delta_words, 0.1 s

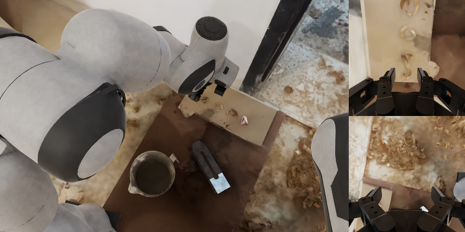R 367 686 153, 0 100 0, -24 0 -97, 85. L 82 867 410, 1 100 2, -47 2 -88, 39. Camera 946, 0 94 35, 100 0 0

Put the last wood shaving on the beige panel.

R right 0 open 1 L left 40 up 58 near 19 tipnear 1 ccw 3 open 4
